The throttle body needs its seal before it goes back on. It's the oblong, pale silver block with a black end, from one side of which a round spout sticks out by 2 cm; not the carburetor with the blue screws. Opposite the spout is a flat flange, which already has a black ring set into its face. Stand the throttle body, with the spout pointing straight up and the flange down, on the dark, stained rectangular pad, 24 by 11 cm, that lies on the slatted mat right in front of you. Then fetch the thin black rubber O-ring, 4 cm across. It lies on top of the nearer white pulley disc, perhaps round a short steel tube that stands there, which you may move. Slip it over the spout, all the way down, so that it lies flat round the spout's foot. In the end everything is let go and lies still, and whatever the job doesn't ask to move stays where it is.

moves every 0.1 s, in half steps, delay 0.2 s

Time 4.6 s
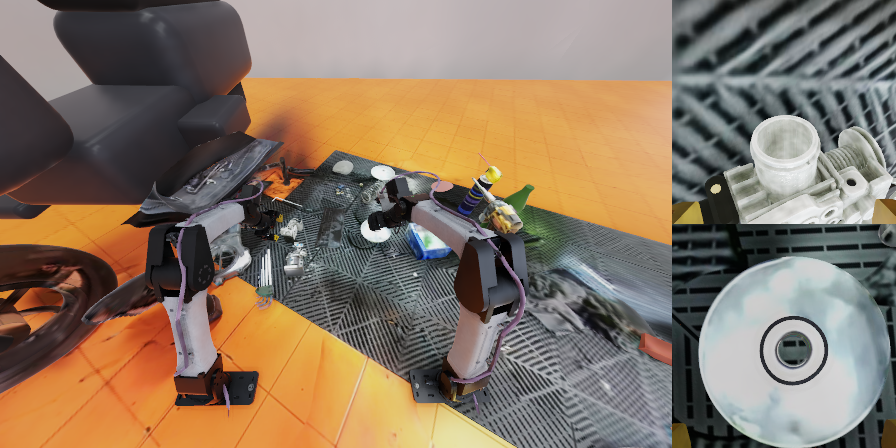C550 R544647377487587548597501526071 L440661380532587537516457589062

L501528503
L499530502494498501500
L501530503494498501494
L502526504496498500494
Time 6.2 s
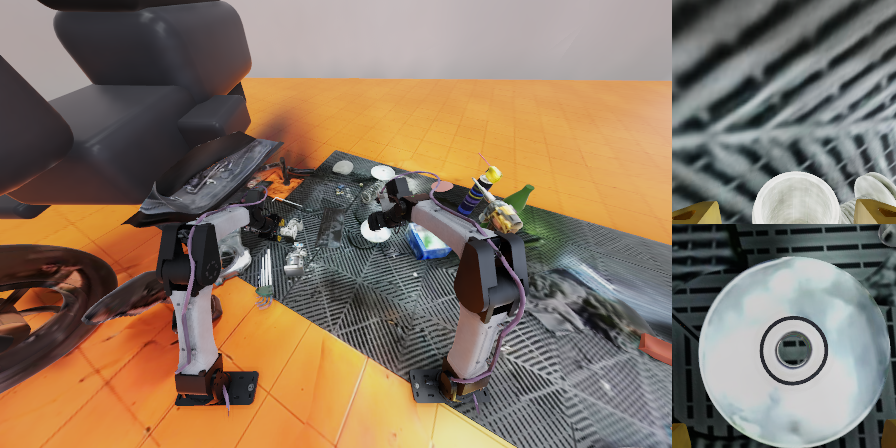C550 R544647377487587548597501526071 L440669383531588537516457589049

L503504502
L503504502
L503504502
L503504502
L503504502
L503504502
L501506498
L500506496
L499504494
L499504494
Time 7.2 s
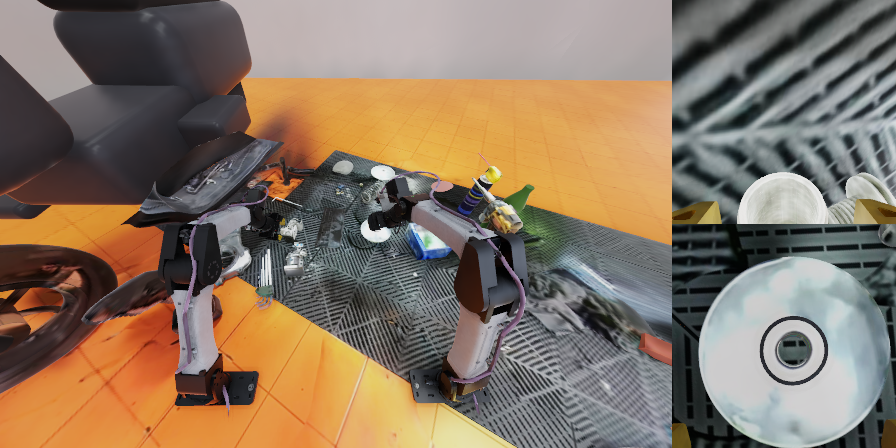C550 R544647377487587548597501526071 L440669384531587537516457589049

L499504494
L499504494
L499504494
L499504494
L500504496
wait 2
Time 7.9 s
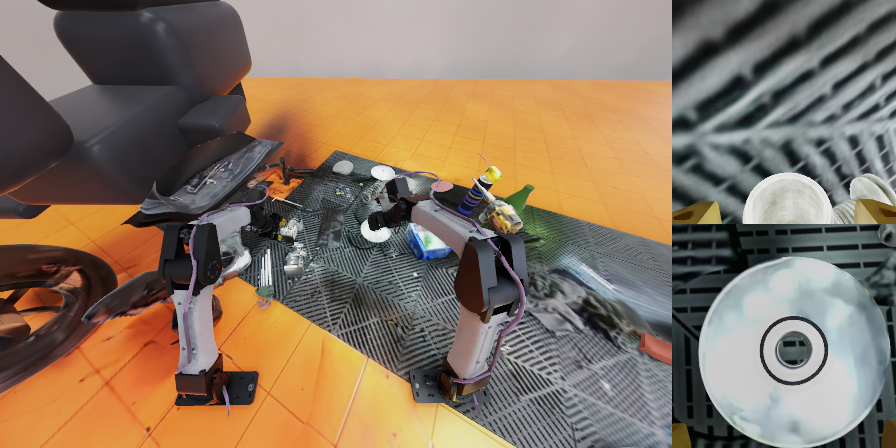C550 R544647377487587548597501526071 L440670383531588536515458589049

hold
L503506499
L506510501
L506508501
L505504503
L502498504
L501496506
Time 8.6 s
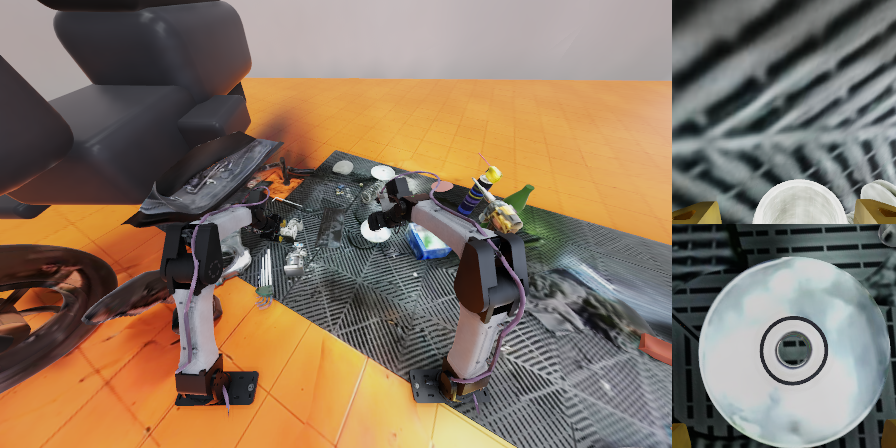C550 R544647377487587548597501526071 L441671383531589535516459590049

L500496504
L500496504
L500496504
L500496504
L500496504
L500496504
L500496504
L502496504
L501496503
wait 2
